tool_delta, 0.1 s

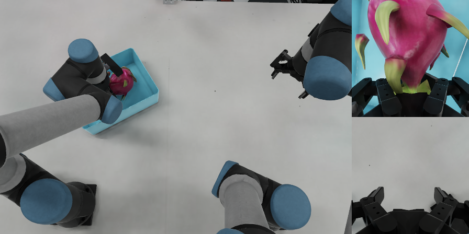R 329 633 346, 0 100 1, 74 1 -67, 85. L -260 888 439, 0 100 0, 69 0 -73, 29. Camera 943, 1 93 36, 100 -1 0

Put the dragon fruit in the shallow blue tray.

R500500500 L499501503500500500537
